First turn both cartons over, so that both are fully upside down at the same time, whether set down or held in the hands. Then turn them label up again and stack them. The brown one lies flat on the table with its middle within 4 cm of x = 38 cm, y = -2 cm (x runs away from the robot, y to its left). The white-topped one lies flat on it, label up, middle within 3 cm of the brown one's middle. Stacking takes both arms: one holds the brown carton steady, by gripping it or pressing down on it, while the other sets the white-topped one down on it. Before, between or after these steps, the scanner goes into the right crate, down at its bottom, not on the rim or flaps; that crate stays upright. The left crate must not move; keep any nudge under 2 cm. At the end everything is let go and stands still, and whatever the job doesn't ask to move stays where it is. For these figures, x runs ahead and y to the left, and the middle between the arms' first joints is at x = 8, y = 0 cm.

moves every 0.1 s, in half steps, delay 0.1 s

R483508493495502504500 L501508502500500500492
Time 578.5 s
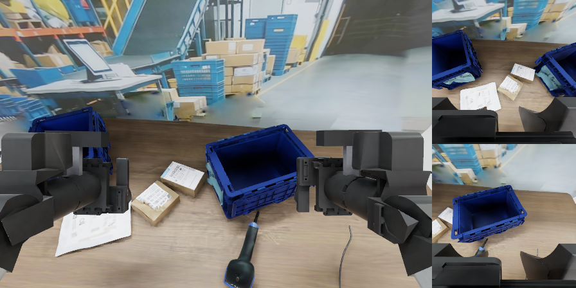C545 R552602313498569572600500502074 L442604313500569572600502499074

R468514485492506507500 L500514506498500501492
R446524471485510511500 L501526508497500499482
R431534457480516515500 L501540510496500499486
R440540452475518514500 L501548508491500499492
R445546442473522513500 L502562506487500500492
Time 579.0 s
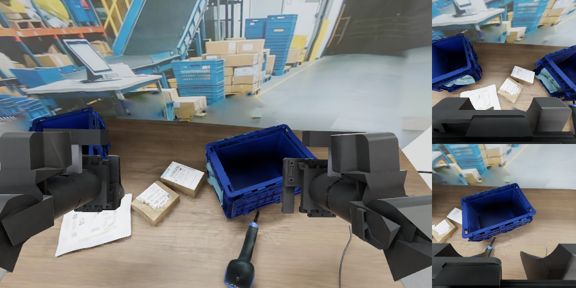C545 R542603311495570571600506502074 L442603315500567574600502499047

R451552434470526510500 L502570506485500501482
R455554433471524507500 L502574506485500499500
R457558426470526505500 L501578504483500499489
R459560421469530502500 L501576504485500499482
R466558423470528499500 L503572503485500499500
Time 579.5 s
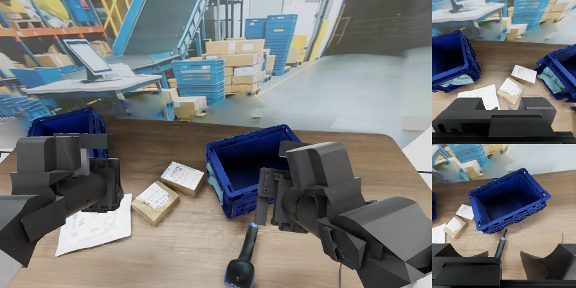C545 R529606304494576565599513493074 L442608316500568573600502499016

R469558418472530499500 L503578501485500499494
R478558419473532496500 L503582503485500499486
R482558420475530493500 L503584501485500499500
R499548437480526492500 L501572497485498499505
R507544445484524490500 L503570497487498498500
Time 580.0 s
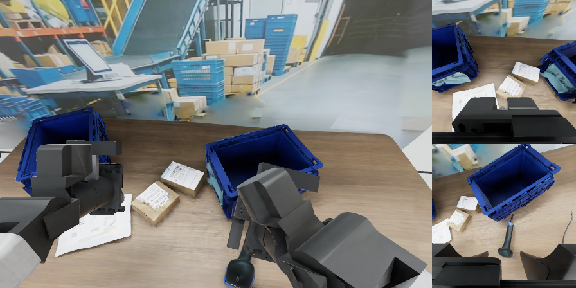C545 R518611293498582558597516481074 L442615318500570571600502499000

R511542448486522488500 L503568497487498498500
R506540448487518487500 L504574494485500499500
R509536451490516489500 L504576492485500499500
R514536458490516489500 L503570491485498499500
R517534461489514487500 L503564491487498498500
